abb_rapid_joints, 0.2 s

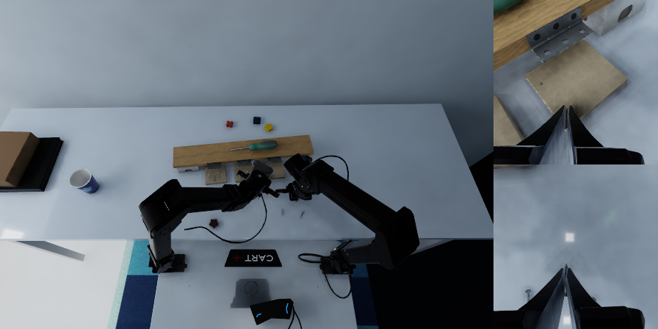R joints 33 80 57 -57 2 30, 220 -159 43, 15 5 -99, 8 -100 -4, 3. L joints -58 104 53 14 -18 -13, 308 -53 21, 68 -44 -59, -55 -83 -2, 3. Camera -145 6 933, 49 1 -87, 1 -100 -1
T_ROB_R: MoveAbsJ [33.1,80.3,57.3,-57.4,2.5,30.2], vmax, fine, tool0;
T_ROB_R: g_MoveTo 3.4;
T_ROB_L: MoveAbsJ [-57.7,104.5,52.8,14.4,-18.0,-12.7], vmax, fine, tool0;
T_ROB_L: g_MoveTo 2.8;

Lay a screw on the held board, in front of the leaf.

T_ROB_R: MoveAbsJ [30.5,86.2,62.4,-54.6,-1.2,28.8], vmax, fine, tool0;
T_ROB_R: g_MoveTo 1.0;
T_ROB_L: g_MoveTo 1.6;
